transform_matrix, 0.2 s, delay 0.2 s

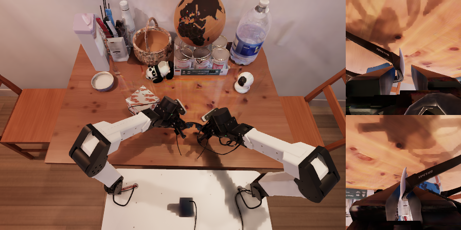R 255 -67 103, 42 49 -76, -68 72 9, 9. L 266 12 107, 24 -60 -76, 87 49 -11, 25. Camera -138 40 942, 48 3 -88, 4 -100 -1
right matrix: -0.599 -0.683 0.418 0.255 -0.483 0.725 0.491 -0.067 -0.638 0.093 -0.764 0.103; gripper: 0.009
left matrix: -0.434 0.867 0.244 0.266 0.636 0.486 -0.599 0.012 -0.638 -0.105 -0.763 0.107; gripper: 0.025

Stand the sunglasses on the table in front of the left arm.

right matrix: -0.600 -0.681 0.419 0.255 -0.482 0.726 0.491 -0.067 -0.638 0.093 -0.764 0.103; gripper: 0.000
left matrix: -0.435 0.866 0.245 0.267 0.633 0.488 -0.601 0.008 -0.640 -0.107 -0.761 0.103; gripper: 0.000
